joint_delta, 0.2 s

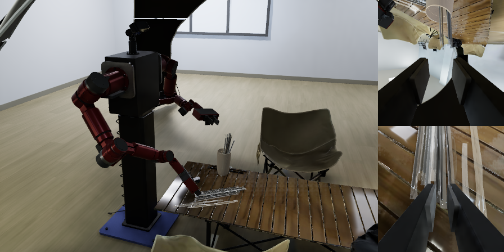R joints 134 -74 -1 66 28 -33 -141, 461 -209 41, 44 34 -83, 61 -79 0, 14. L joints -71 -66 134 -119 33 14 133, 425 218 286, 75 -63 -21, 61 78 -16, 31. Camera 952 -1674 976, -32 88 -34, 94 34 0

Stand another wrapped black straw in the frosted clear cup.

R484472495433483553506501 L500500500500500500500499
